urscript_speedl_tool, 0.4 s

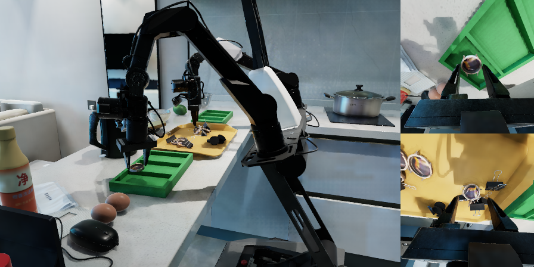R -18 322 1308, 6 100 3, 13 -4 99, 60. L -185 326 791, -10 99 14, 86 1 51, 44. Camera 389, 0 28 96, 100 0 0

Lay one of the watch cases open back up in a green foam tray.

speedl(in_tool([0.001, -0.004, 0.003, 0.00, -0.03, 0.01]), a=5) # right
rq_move(107) # right
speedl(in_tool([-0.012, -0.021, -0.002, -0.02, 0.01, 0.02]), a=5) # left
rq_move(170) # left
